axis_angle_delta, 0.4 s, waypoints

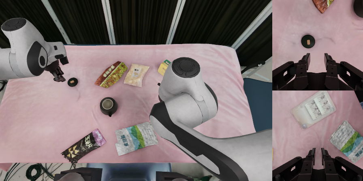R 368 -149 188, 0 0 -100, -87 49 0, 14. L 502 344 169, 0 0 -100, -90 -44 0, 32. Camera 155 -34 851, 39 1 -92, 5 -100 1

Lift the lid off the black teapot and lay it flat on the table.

right position: 0.0 0.0 0.0; rotation: -0.71 0.55 0.45 0.5; gripper: 1.4
left position: -0.3 -0.1 0.2; rotation: -0.40 0.42 0.82 0.5; gripper: 3.2
